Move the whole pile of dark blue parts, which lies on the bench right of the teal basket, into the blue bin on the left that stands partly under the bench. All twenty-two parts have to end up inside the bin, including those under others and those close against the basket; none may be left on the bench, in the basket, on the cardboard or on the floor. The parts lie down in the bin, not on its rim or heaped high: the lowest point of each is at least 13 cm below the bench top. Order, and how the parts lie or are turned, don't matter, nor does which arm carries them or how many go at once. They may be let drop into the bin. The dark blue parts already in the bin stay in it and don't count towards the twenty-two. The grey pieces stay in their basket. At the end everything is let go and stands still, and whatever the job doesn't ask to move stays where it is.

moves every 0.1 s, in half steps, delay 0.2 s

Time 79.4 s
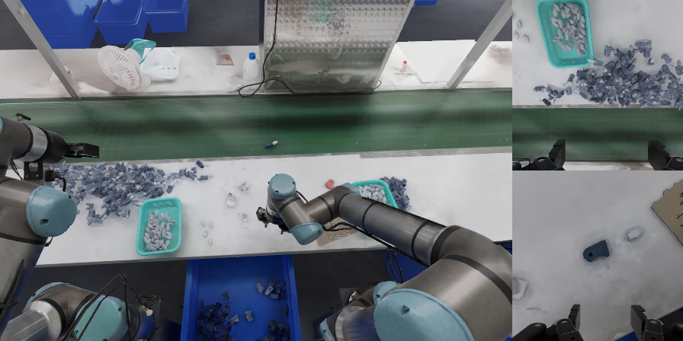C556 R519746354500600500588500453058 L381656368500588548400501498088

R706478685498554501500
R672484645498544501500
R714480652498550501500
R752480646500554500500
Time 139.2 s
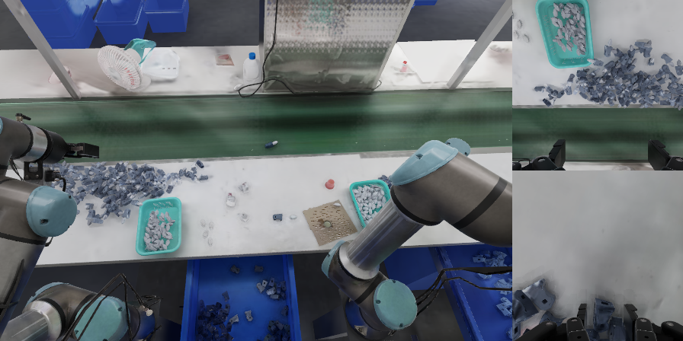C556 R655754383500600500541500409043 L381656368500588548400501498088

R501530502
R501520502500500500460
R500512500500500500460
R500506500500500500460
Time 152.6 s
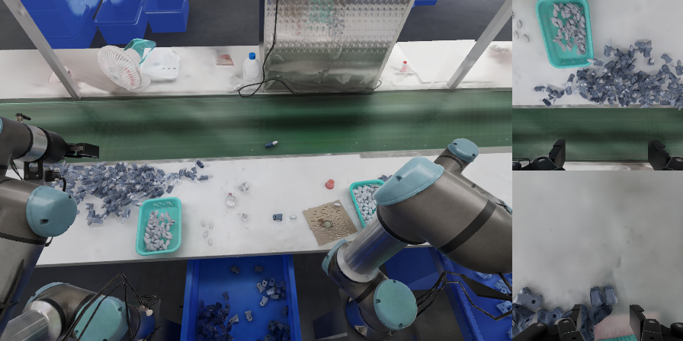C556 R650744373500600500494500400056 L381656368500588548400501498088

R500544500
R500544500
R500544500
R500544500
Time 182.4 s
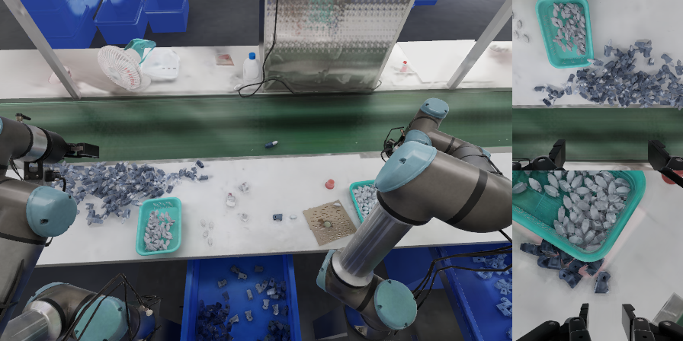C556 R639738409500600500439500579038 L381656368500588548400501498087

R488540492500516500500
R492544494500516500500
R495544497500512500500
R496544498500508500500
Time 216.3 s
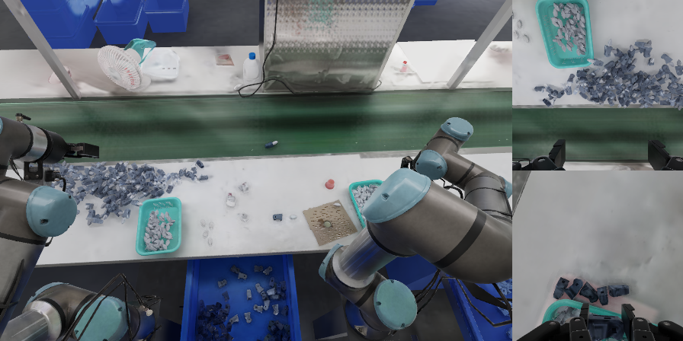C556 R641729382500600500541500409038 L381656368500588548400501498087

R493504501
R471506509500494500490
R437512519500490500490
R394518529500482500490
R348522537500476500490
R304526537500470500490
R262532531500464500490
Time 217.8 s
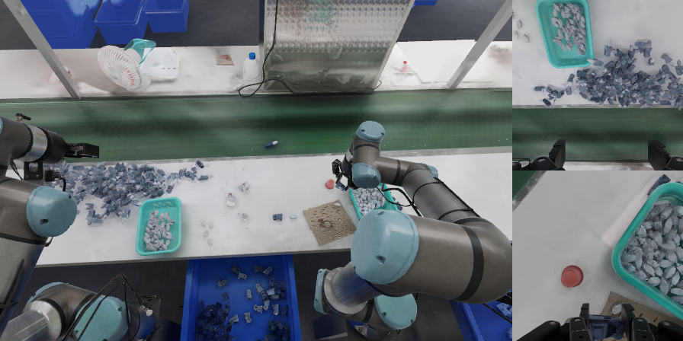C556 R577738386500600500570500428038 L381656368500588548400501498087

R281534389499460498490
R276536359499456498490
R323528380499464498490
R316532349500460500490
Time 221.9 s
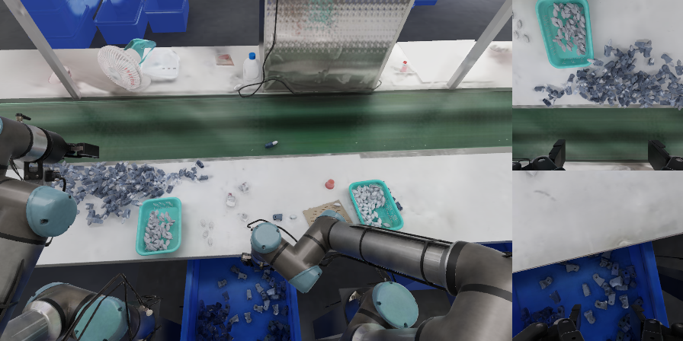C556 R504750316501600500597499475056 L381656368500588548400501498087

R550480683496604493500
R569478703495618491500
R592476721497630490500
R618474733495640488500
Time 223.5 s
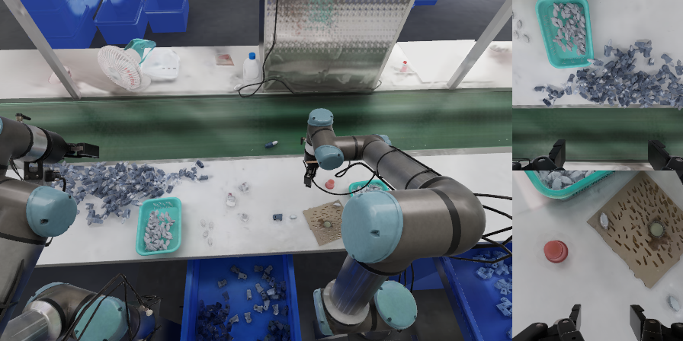C556 R559739397504599486446490416056 L381656368500588548400501498087

R718488570493606488500
R724490555493606488500
R739490545491610486500
R747490532491612486500
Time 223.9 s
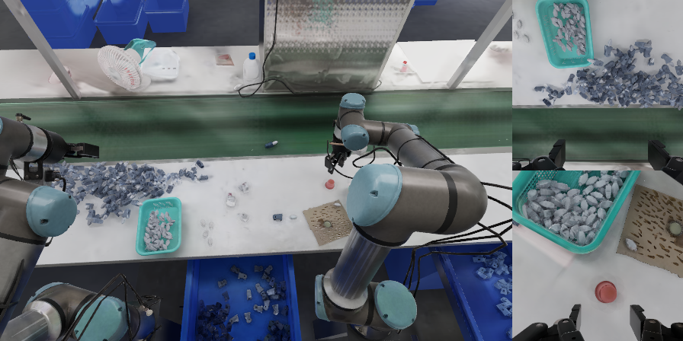C556 R586737408502598481414492450056 L381656368500588548400501498087

R738492519491606486500
R717492506491596489500
R688494496492582491500
R651496493494566492500
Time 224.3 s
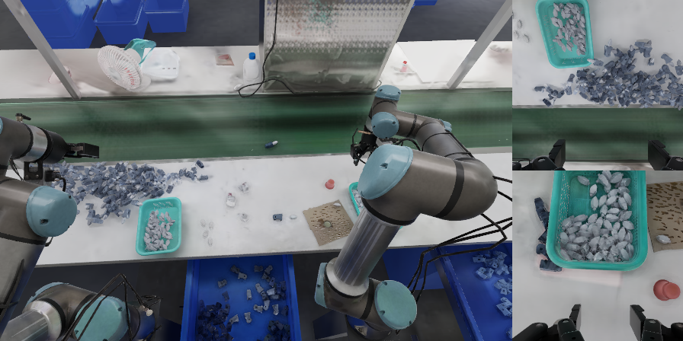C556 R615736412498598478400496493056 L381656368500588548400501498087

R610500491495548494500
R570502493496530495500
R542502494497518497500
R523504496497510500500
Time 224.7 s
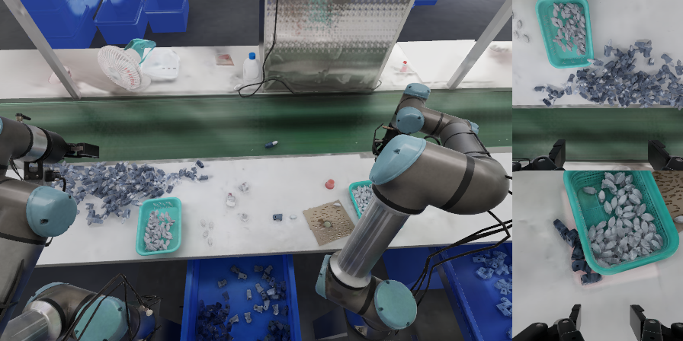C556 R631735411495597477402500519056 L381656368500588548400501498087

R512504498
R506504498
R503504497
R502504499
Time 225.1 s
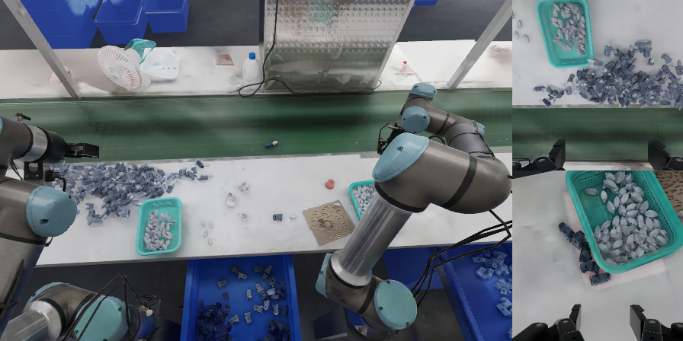C556 R634735411495597476403500523056 L381656368500588548400501498087

hold
hold
hold
hold
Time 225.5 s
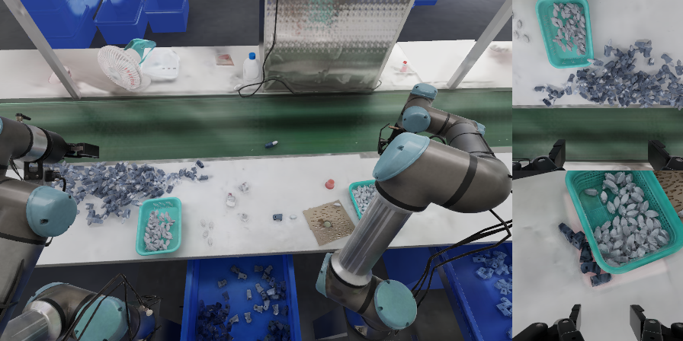C556 R634735411494597476403500523056 L381656368500588548400501498087

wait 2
R500498500502498499500
R502498496501494502500
R505498490503490503500
R508498485504484507500
R513496478505478509500
R516496473507472512500
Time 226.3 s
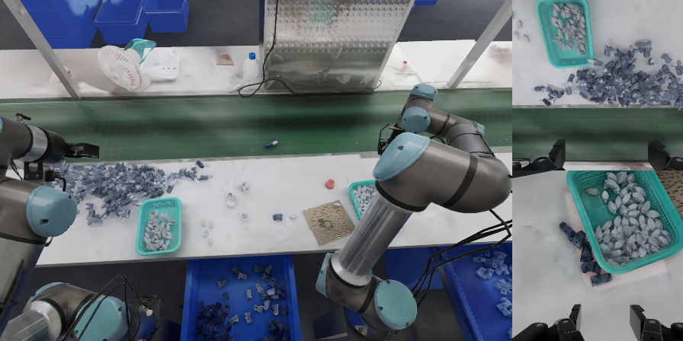C556 R635736410494597476402499521056 L381656368500588548400501498087

R519494466509466514500
R522494461510460515500
R522494455513454518500
R524494451514450520500
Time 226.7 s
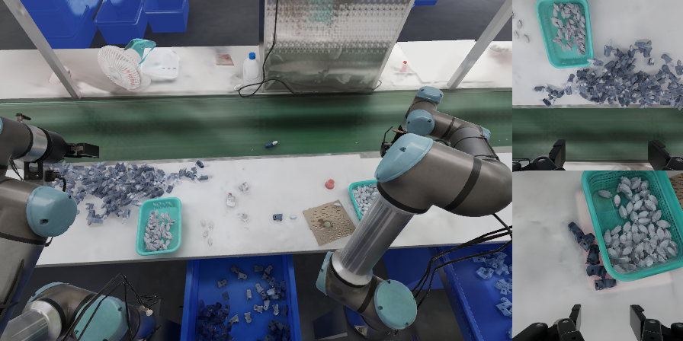C556 R637735407492597478401493508056 L381656368500588548400501498087

R526496447515446521500
R525496443517442520500
R523496441520440520500
R522496439521436519500
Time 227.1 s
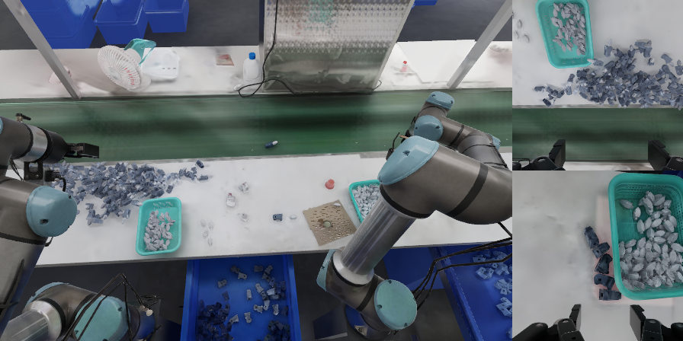C556 R639735401488598482402485487056 L381656368500588548400501498087

R522496439524434519500
R521498438524432519500
R520498436525432518500
R518498438526432515500
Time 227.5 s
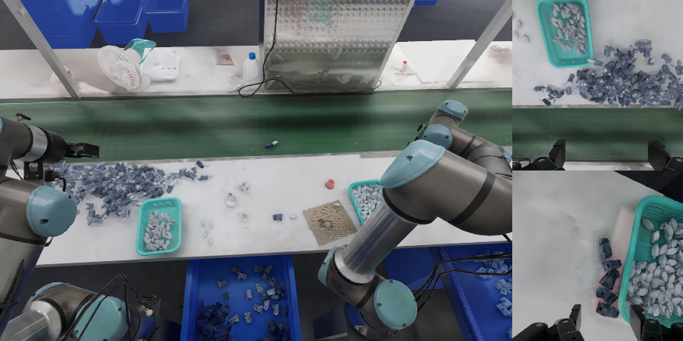C556 R642735394484598487411480460056 L381656368500588548400501498087

R517500439527432514500
R514500442527434511500
R512500443527434511500
R509500445528436508500
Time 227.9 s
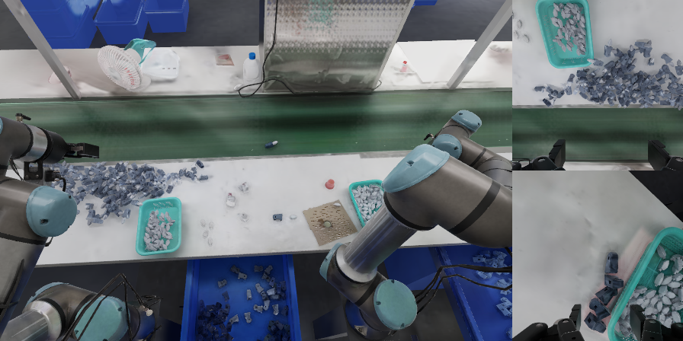C556 R644735387480598492427480434056 L381656368500588548400501498087

R506502448526440507500
R504502452526442507500
R504502455525446505500
R503502461524450503500
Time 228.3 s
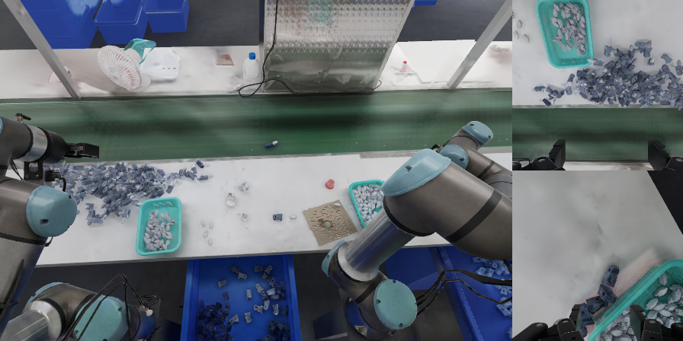C556 R645735380478598498448487416056 L381656368500588548400501498087

R502502465521456500500
R501502470518462500500
R501502473516468500500
R500500479513476500500
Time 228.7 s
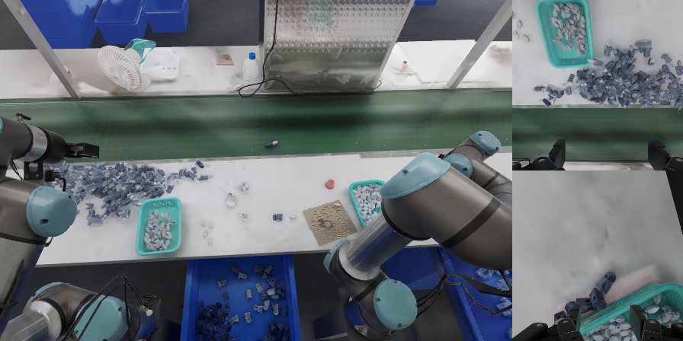C556 R646735376477597503466495406056 L381656368500588548400501498087

R500500484508482501500
R499500490506488500500
R500500494503494500500
hold
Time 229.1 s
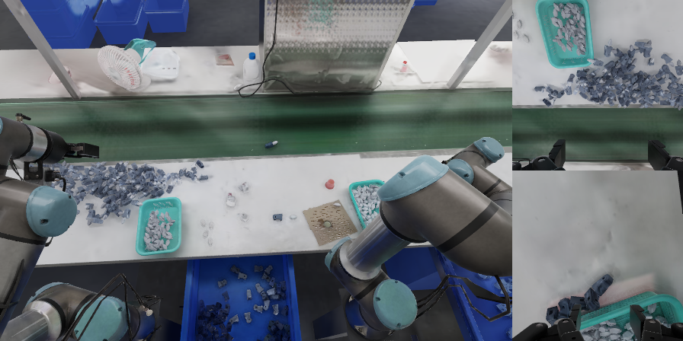C556 R646735374476597505476499403056 L381656368500588548400501498087

hold
hold
hold
hold
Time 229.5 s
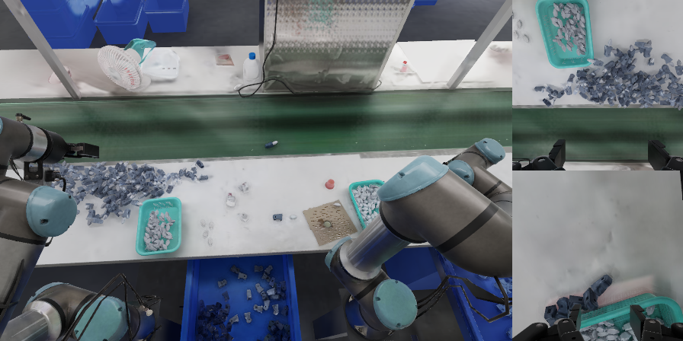C556 R646735373476597505477500403056 L381656368500588548400501498087

hold
R503510500500500500493
R507520499500500500493
R510530499500500500493
R510538499
R507542499
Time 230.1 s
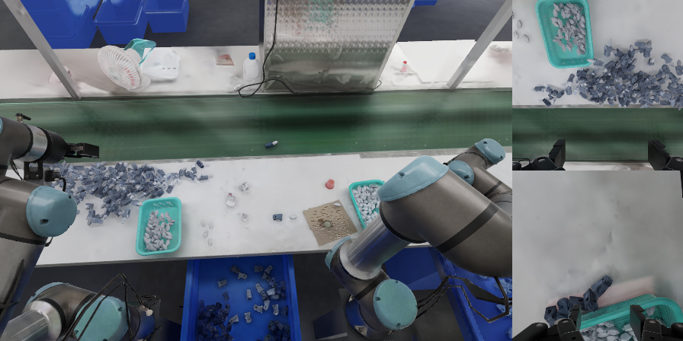C556 R646736373477597506477500403050 L381656368500588548400501498087

R506544500
R500544500
R497544500
R493544501
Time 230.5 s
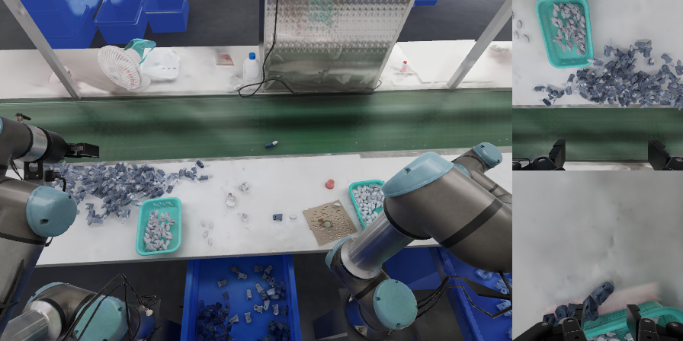C556 R647741373477597506477500403049 L381656368500588548400501498087

R491546502
R490546503
R488546502
R487546503
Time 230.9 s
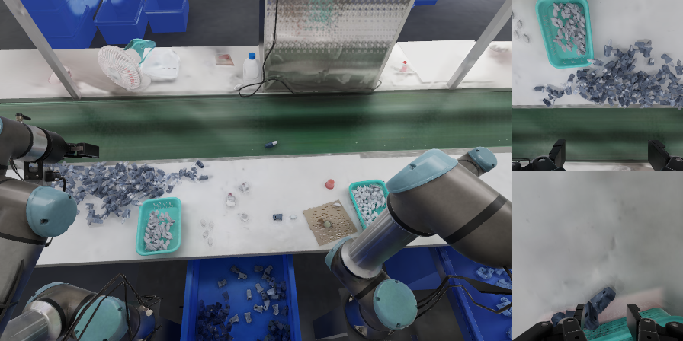C556 R647746373477597506477500403049 L381656368500588548400501498087

R487544503
R487544503
R487544503
R487546503
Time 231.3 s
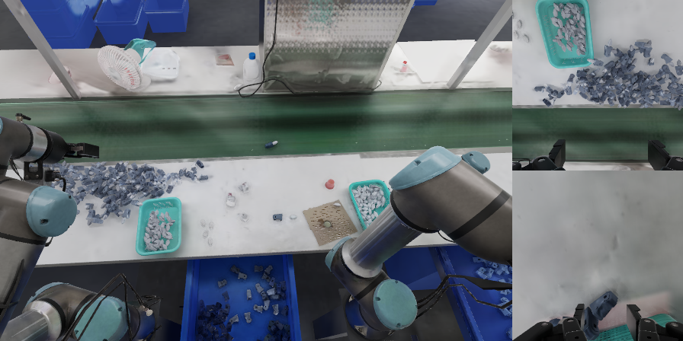C556 R645751374477597506477500403049 L381656368500588548400501498087

R488546502
R490540503
R491532502
R494522502500500500460
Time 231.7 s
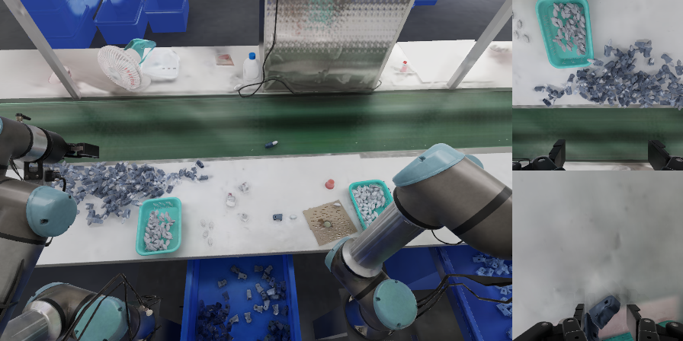C556 R644756374477597506477500403049 L381656368500588548400501498087

R496514501500500500460
R496510501500500500460
R496506501
R497504500498500501467
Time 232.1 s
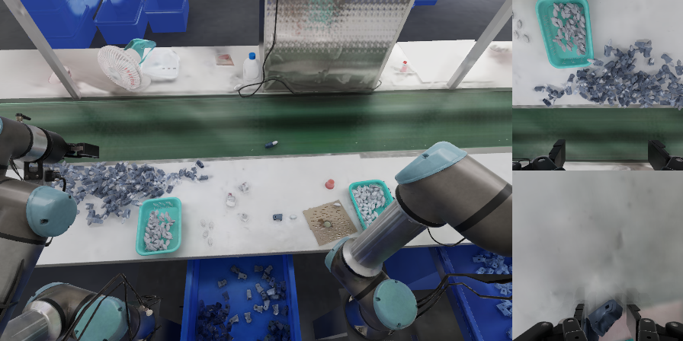C556 R644759374477597506477500403034 L381656368500588548400501498087

R497504500498500501473
R497502500498500501473
R497502500498500501473
hold
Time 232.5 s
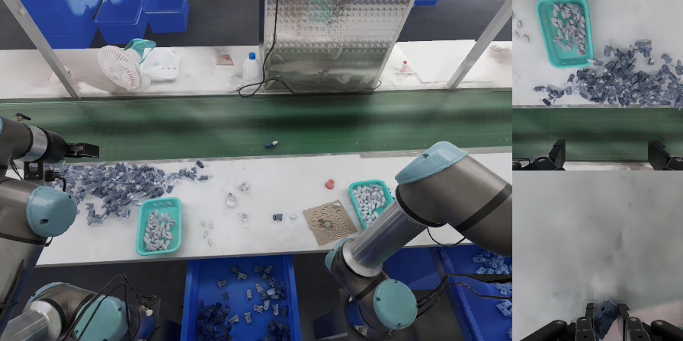C556 R644759374477597506477500403028 L381656368500588548400501498087

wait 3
R507456496
R519410495
R526364494
R530332493
R523336493
R515350496
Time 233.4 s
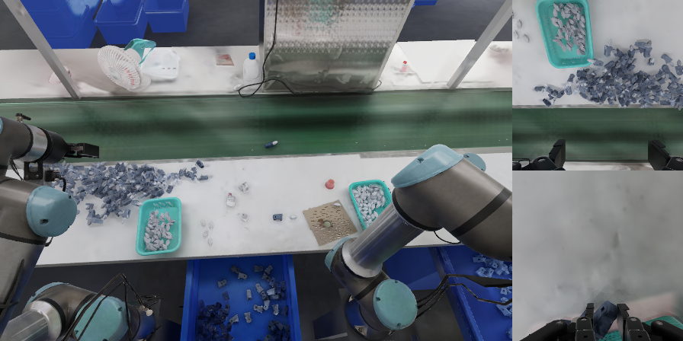C556 R646748374476597505477499403028 L381656368500588548400501498087

R507390496
R506428498
R503458497
R504478499
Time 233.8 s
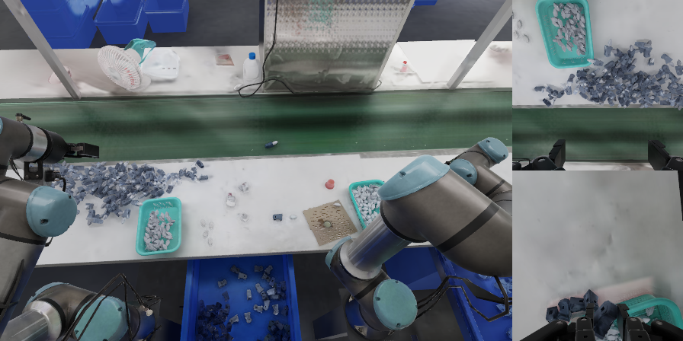C556 R647732373476597505477500403028 L381656368500588548400501498087

R503488500
R503494500
R503496500
hold
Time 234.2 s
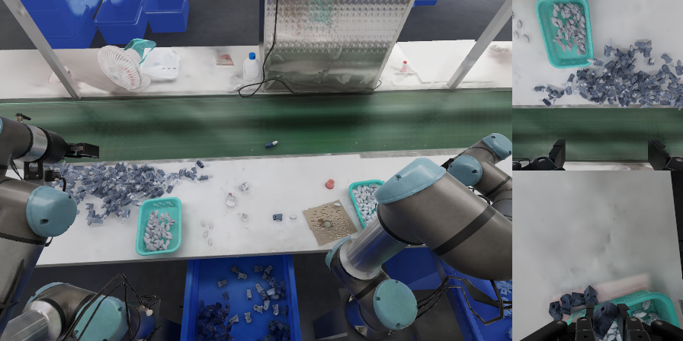C556 R647729373476597505477500403028 L381656368500588548400501498087

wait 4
R494502502500498500490
R478506511500494500490
R453508522499486498490
R421514533500478497490
R386518544499470496490
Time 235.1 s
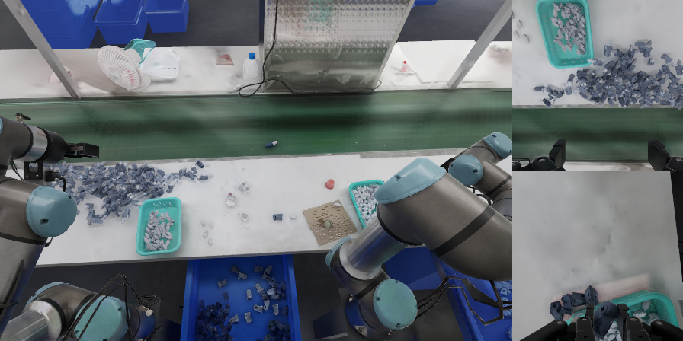C556 R647729374477597505478500402028 L381656368500588548400501498087

R352524551499462496490
R318526554499454493490
R287530551499446493490
R258534542499438490490
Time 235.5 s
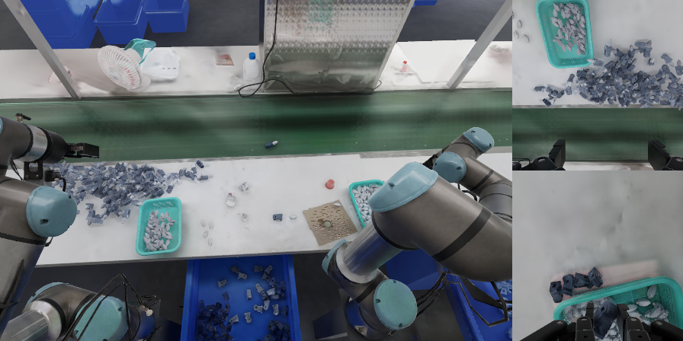C556 R633731379478597502491500400028 L381656368500588548400501498087

R234538526499432490490
R289530513499448493490
R276530495501444492490
R262532475501440492490
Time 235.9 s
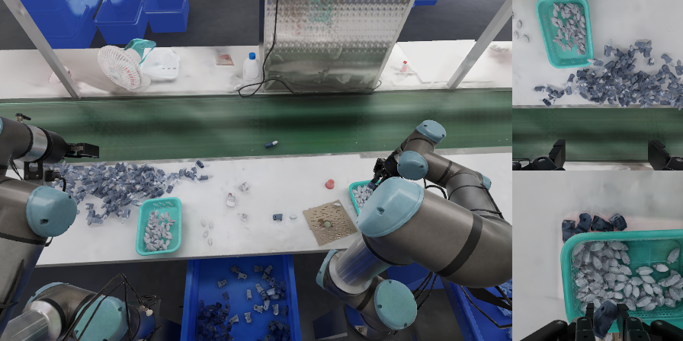C556 R604735385482598496516499401028 L381656368500588548400501498087

R234536452502432490490
R287530455502444493490
R277530431504440492490
R272532407505436493490
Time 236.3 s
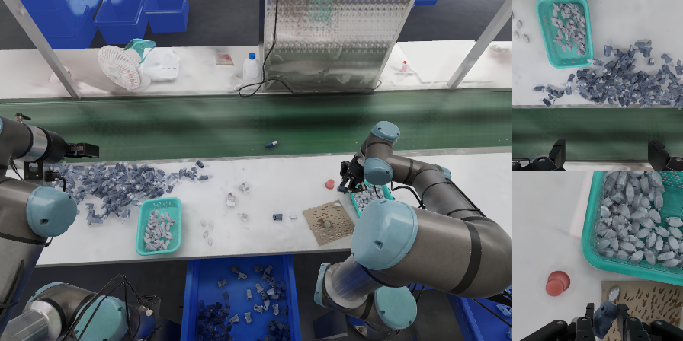C556 R576739382487599493540499408028 L381656368500588548400501498087

R256534378506428492490
R307528396505442493490
R308530374505440493490
R317530354508438494490
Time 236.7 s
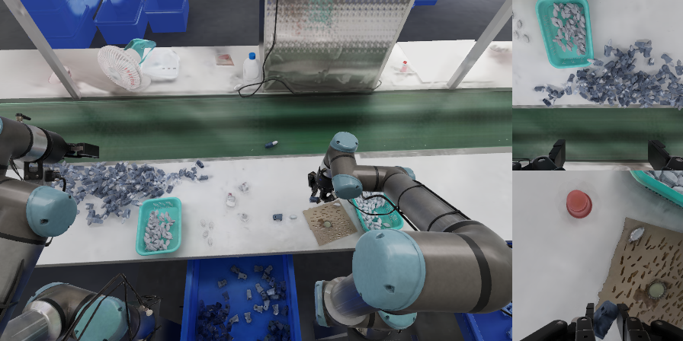C556 R549743372492599492563499422028 L381656368500588548400501498087

R314532329508434494490
R357524359507446496490
R367524345507446496490
R380524339507446496490
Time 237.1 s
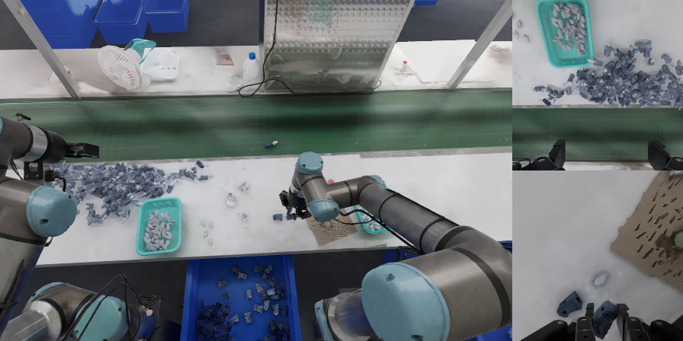C556 R528746355496600494580499440028 L381656368500588548400501498087

R386526324507442496490
R396526318507442496490
R413524322509444498490
R432520335507450499490
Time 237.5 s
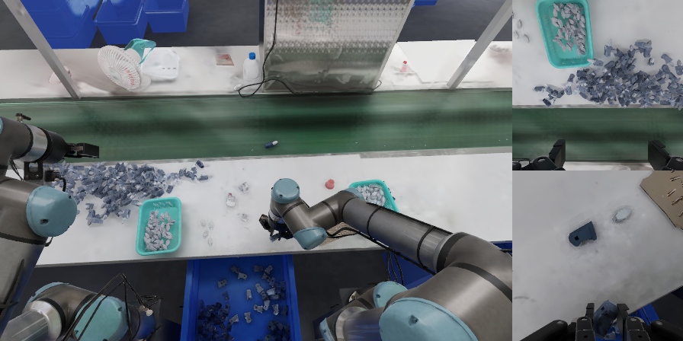C556 R513749336499600496592499460028 L381656368500588548400501498087

R450518357507458499490
R465514383504466499490
R476510416503476500490
R486508443502484499490
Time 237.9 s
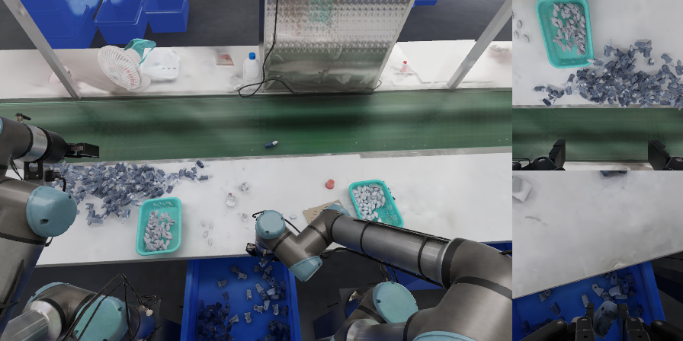C556 R505751317500600499598500479028 L381656368500588548400501498087

R493504467500490500490
R497502481
R499502490
R500502494
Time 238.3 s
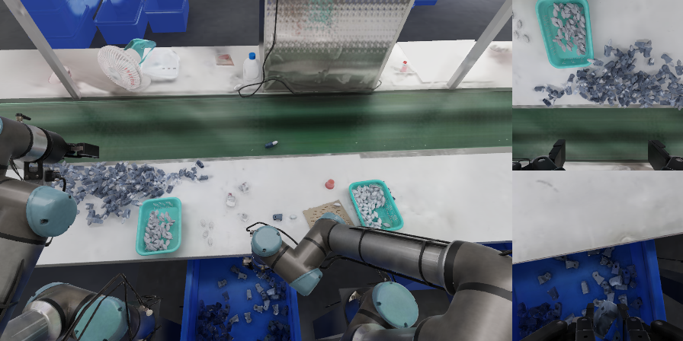C556 R504752311500600500599500485028 L381656368500588548400501498087

R499502496
hold
hold
hold
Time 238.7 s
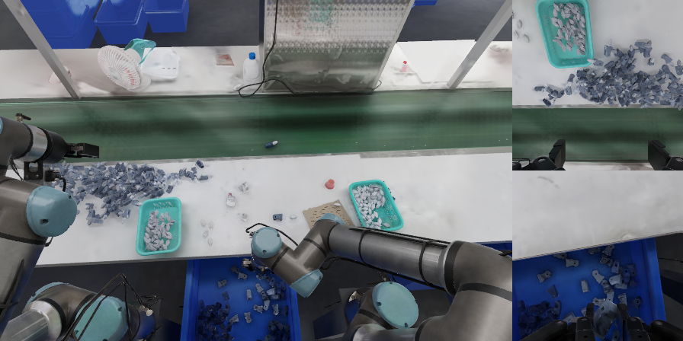C556 R503752311500600500599500486028 L381656368500588548400501498087

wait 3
R501496502500502500516
R501490502500502500516
R501490502500502500516
R501490502500500500516
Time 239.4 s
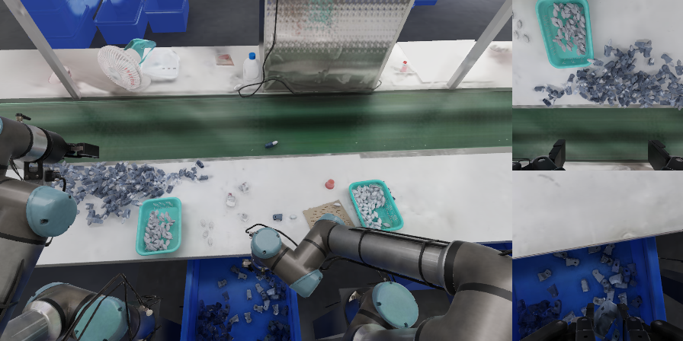C556 R503752310500600499599500486028 L381656368500588548400501498087

R500492503501500502510
R500494503
R500494503
R498496501
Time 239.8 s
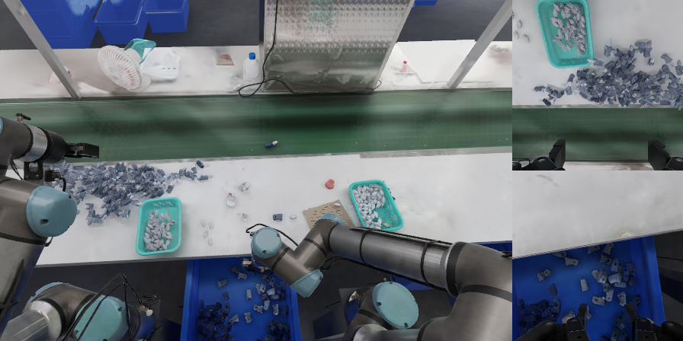C556 R504751310500600499599500486043 L381656368500588548400501498087

hold
hold
hold
R500500506499502498500
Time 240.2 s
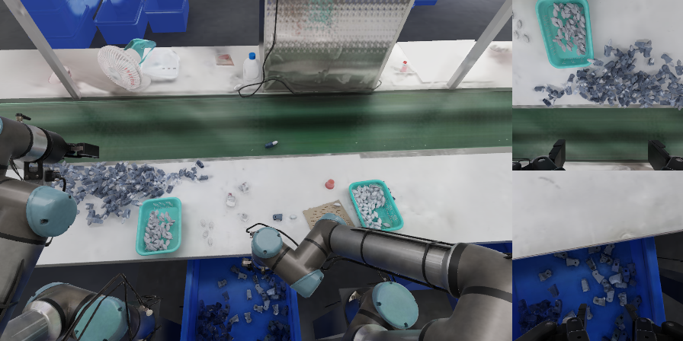C556 R503751310500600500599500486043 L381656368500588548400501498087

R500498518500510497500
R501496538499522496500
R502492564498536494500
R506488594496550493500
R511484622495566491500
R521480649495580488500
